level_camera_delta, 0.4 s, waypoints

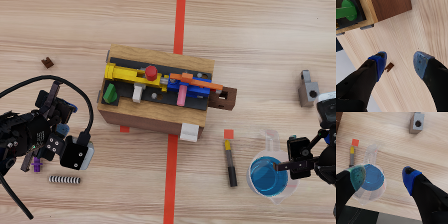R 230 641 115, -5 88 47, 99 -3 16, 48. L -178 693 163, 29 86 42, -42 50 -75, 36. Camera 819, 0 97 24, 100 0 0

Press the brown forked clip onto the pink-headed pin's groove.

R501498502500499500501 L459530550519525549503
